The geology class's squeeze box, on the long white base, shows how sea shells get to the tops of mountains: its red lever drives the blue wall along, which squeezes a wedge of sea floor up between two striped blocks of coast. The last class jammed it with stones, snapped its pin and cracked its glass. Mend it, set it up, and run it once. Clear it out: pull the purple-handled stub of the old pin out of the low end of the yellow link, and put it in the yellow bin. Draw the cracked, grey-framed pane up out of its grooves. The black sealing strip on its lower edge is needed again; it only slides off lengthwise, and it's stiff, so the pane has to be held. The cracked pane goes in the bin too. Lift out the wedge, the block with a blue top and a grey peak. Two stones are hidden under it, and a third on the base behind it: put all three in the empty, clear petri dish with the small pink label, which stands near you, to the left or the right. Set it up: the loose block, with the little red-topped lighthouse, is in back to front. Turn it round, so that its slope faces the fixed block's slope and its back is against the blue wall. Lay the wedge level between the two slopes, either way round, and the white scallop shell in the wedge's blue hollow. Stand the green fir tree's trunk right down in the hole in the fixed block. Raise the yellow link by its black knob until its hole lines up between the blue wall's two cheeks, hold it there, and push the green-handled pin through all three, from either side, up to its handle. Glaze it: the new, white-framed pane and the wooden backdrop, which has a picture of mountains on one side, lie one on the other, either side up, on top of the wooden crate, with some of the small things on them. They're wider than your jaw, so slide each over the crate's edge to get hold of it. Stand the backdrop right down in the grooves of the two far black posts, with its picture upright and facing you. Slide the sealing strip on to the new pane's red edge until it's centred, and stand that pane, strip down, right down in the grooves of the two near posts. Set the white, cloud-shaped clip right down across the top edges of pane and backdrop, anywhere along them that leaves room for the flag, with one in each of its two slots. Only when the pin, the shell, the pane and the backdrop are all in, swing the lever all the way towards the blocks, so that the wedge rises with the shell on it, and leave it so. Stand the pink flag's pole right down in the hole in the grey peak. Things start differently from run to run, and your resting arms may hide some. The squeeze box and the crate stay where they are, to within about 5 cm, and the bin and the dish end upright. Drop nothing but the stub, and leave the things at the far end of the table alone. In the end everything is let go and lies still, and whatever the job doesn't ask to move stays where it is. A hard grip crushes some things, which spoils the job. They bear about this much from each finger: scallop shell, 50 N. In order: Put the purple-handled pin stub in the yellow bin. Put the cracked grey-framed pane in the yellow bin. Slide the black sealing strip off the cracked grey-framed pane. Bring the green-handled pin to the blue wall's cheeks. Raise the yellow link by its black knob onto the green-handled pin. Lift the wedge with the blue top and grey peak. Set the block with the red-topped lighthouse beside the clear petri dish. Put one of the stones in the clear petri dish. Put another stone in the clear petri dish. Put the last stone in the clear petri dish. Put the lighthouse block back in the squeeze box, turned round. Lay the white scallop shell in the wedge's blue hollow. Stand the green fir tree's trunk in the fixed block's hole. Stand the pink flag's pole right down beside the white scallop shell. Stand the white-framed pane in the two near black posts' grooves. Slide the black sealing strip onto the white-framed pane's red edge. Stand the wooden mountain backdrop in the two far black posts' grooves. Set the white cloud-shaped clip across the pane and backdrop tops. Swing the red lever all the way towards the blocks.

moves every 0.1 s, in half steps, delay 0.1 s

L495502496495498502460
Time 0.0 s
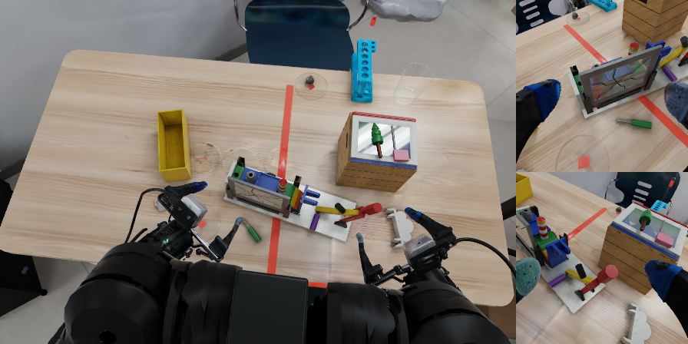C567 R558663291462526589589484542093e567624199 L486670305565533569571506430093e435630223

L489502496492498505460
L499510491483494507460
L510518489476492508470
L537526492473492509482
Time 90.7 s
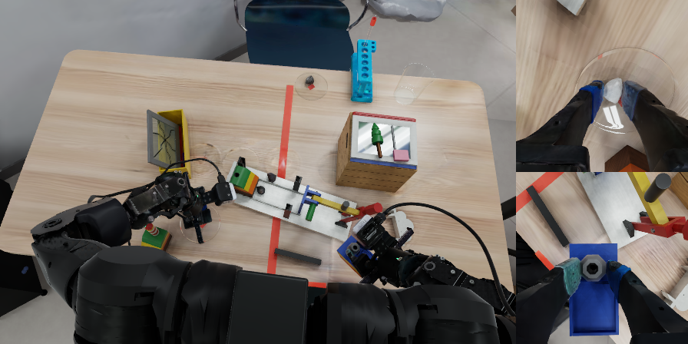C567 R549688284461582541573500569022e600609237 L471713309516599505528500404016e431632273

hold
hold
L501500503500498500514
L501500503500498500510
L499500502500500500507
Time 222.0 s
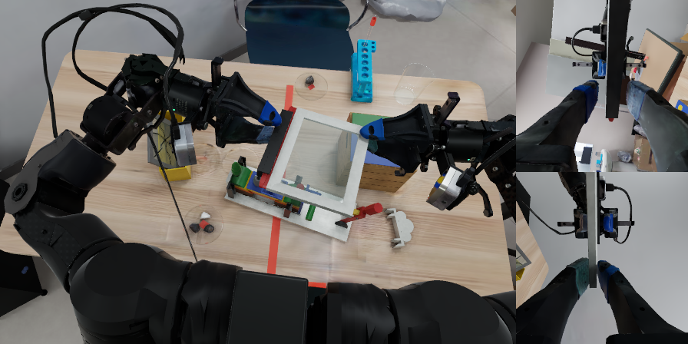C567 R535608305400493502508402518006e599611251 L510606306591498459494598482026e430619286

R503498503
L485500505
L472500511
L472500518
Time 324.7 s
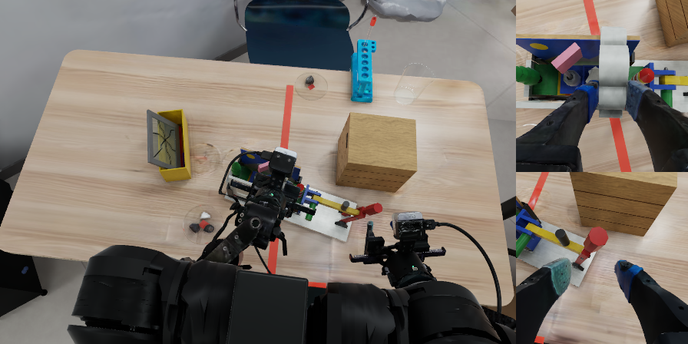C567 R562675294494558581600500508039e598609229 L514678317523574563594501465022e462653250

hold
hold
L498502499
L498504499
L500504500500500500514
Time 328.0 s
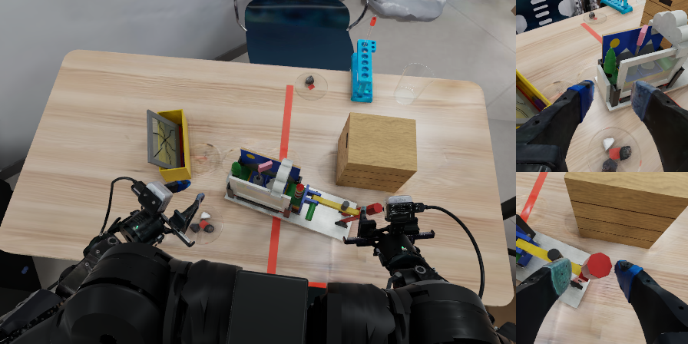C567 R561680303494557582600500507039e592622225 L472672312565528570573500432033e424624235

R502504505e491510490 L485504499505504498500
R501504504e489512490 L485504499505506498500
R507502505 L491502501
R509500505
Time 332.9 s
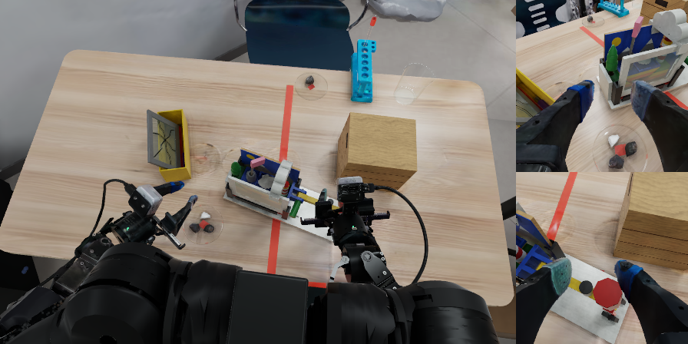C567 R542680313496555583600497507039e571643224 L469672311568525569571501429033e424624236

R496504494
R497504497
R497504497
R495504496
R494504498
R489506500
R485506501
R482506502e475512499
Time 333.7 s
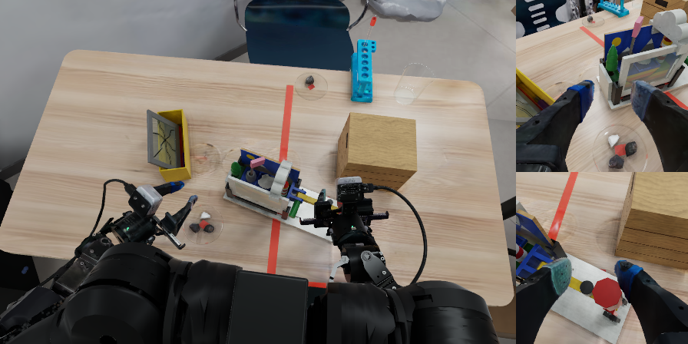C567 R541680313495556583600498507039e570643224 L469672311568525569571501429033e424624236

R483504505e473512499
R487502506
R495500509
R497500509
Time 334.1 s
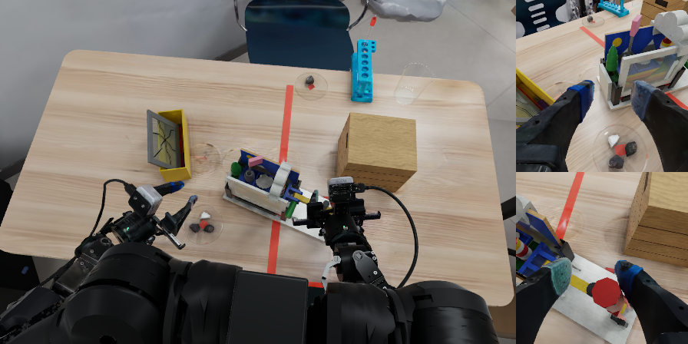C567 R538682313494557582600499508039e567645223 L469672311568525569571501429033e424624236

R495498507
R497496508
R498494506
R496494505
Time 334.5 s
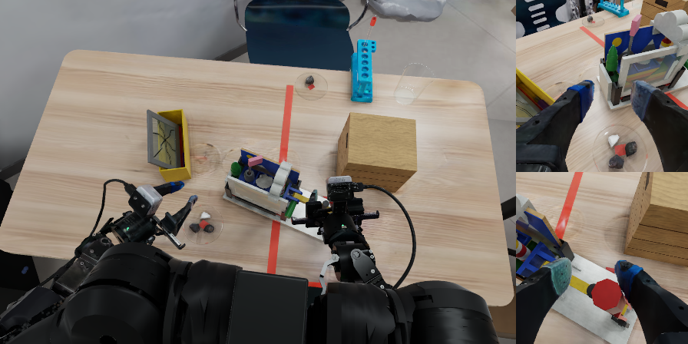C567 R537682313495558582600498508039e566645224 L469672311568525569571501429033e424624236

R496494505e489504500
R496494505
R498494506
R500494506
R500494506
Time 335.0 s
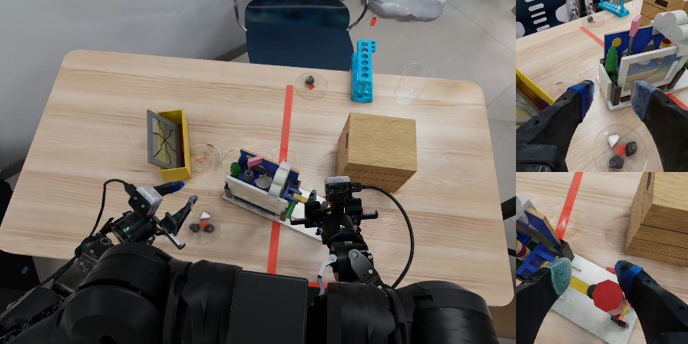C567 R537682313495558582600498508039e565646224 L469672311568525569571501429033e424624236

R500494506
R500494506
R500494506
R504492506
R506492506
R515488499
R520484490
R523470472
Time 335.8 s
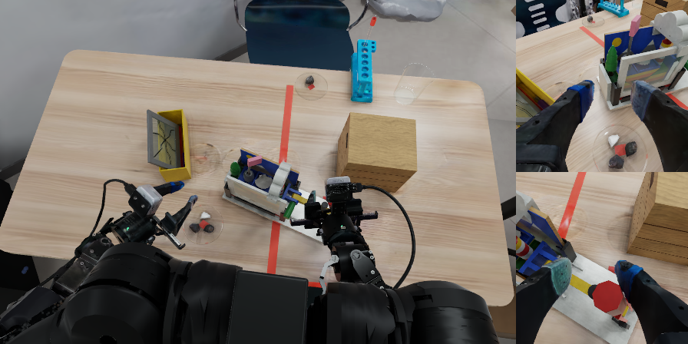C567 R536682312492558581600500509039e566644222 L469672311568525569571501429033e424624236

R529456462506504496500
R535452462513498498522
R539454469519490500522
R552462480523484500512e543438463
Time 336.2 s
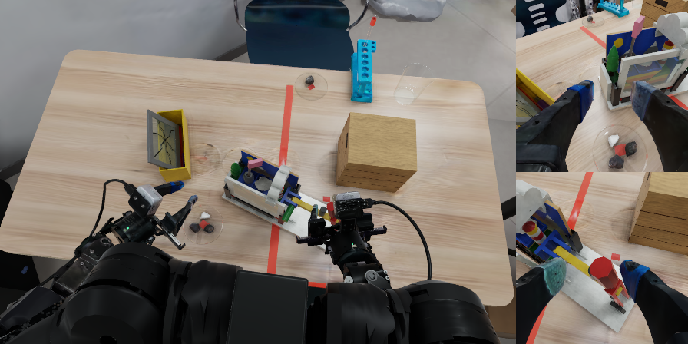C567 R538676303486556582599504514053e571637215 L469672311568525569571501429033e424624236

R555466490530480500500e544440473
R560470494532480499500
R558474491530478500500
R555474494530478500500
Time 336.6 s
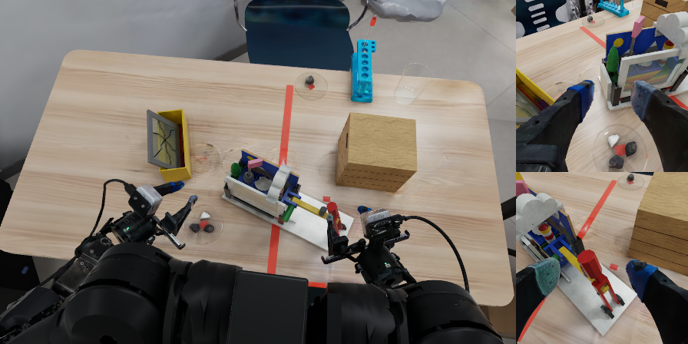C567 R544671298468539586595507532059e580626210 L469672311568525569571501429033e424624236

R552476498527482497500
R542482500520488497500
R533482502518490496500
R529482502518490496500
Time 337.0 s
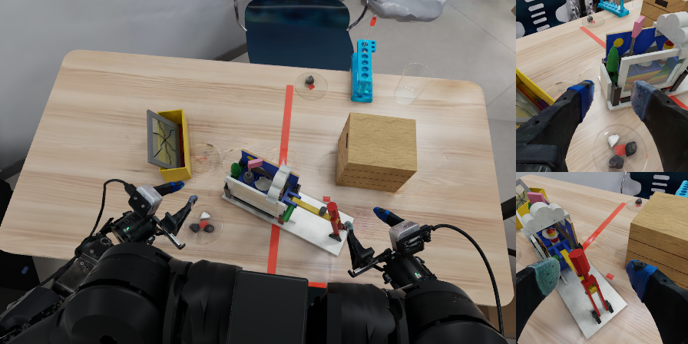C567 R551668296455526586589507544059e585620211 L469672311568525569571501429033e424624236

R528482504517490495500
R526484505515492493500
R521484508515492493500
R521484508515492495500
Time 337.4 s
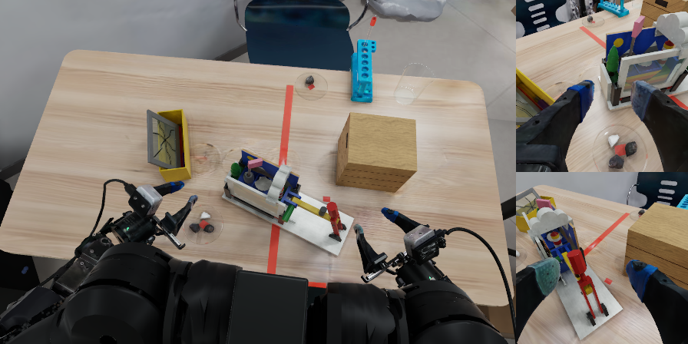C567 R554666294450519584586506550059e587619213 L469672311568525569571501429033e424624236

R523482506517492495500
R518484509515494495500
R513488511509498493500
R507488511509500493500
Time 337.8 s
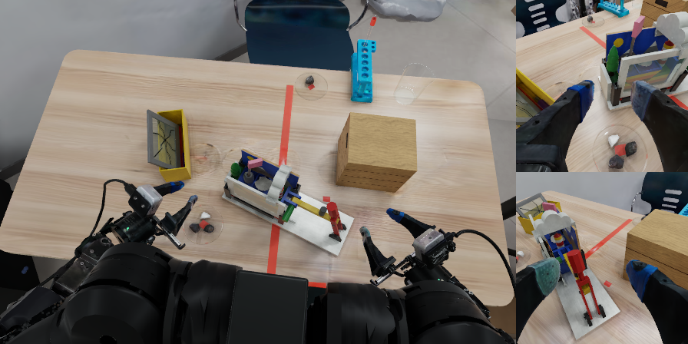C567 R556665293446515583584505554059e588619214 L469672311568525569571501429033e424624236

R507488511509500493500
R507488511509500493500
R507488509509498493500
R507490509506500496500
R504494506
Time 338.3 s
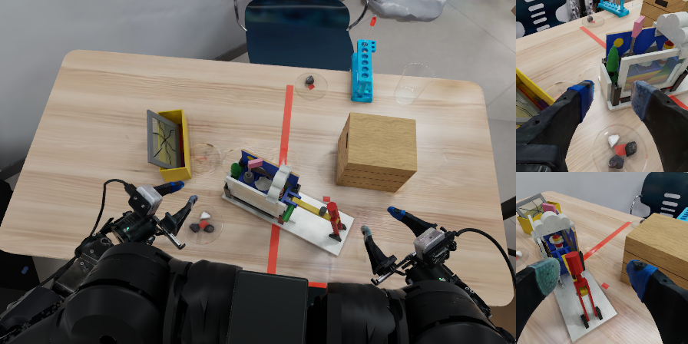C567 R556664294446514583584502555059e588619214 L469672311568525569571501429033e424624236

R503496503
hold
hold
hold
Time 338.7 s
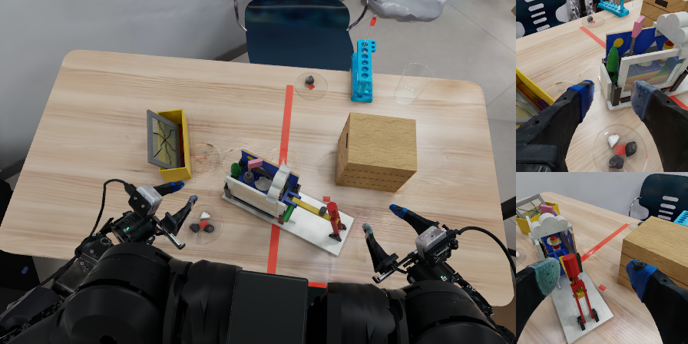C567 R557664295446513583584501555059e588619214 L469672311568525569571501429033e424624236

hold
hold
hold
hold
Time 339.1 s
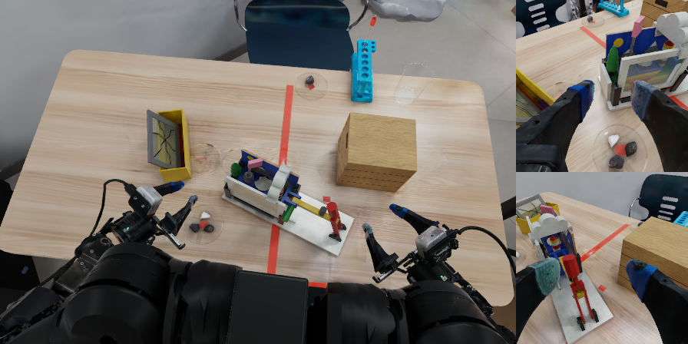C567 R557663295446513583584501555059e588619214 L469672311568525569571501429033e424624236

hold
hold
hold
hold
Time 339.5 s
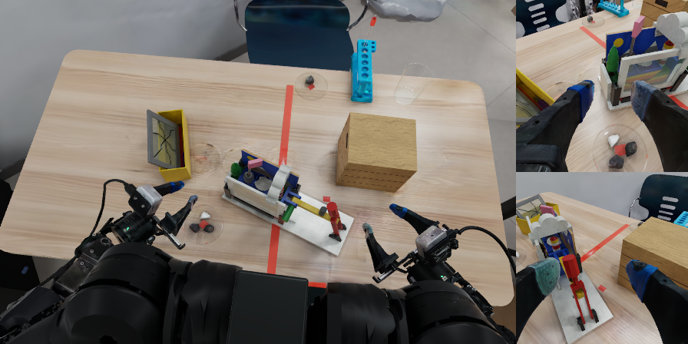C567 R557663295446513583584501555059e588619214 L469672311568525569571501429033e424624236

hold
hold
hold
hold
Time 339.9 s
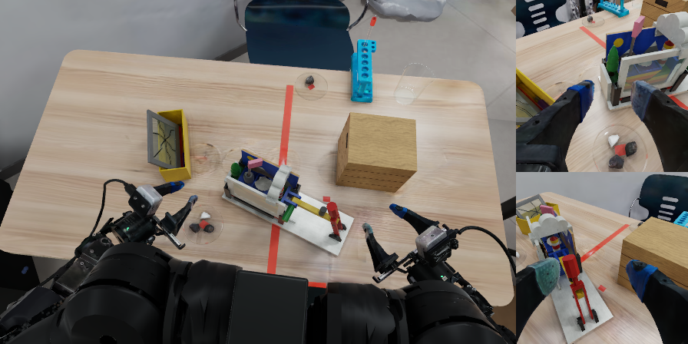C567 R557663295446513583584501555059e588619214 L469672311568525569571501429033e424624236

done
